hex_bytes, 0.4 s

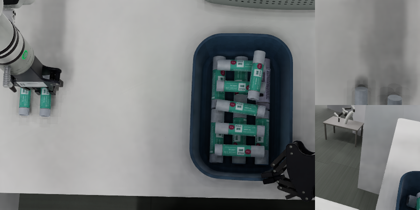R 80 840 33, -81 57 -14, -27 -14 95, 3. L -301 871 192, 0 99 -13, 100 0 -2, 18. Camera 903, -11 98 18, 99 12 0

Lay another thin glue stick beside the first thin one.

800800800800800800FFF8247928508147FC80FFFF
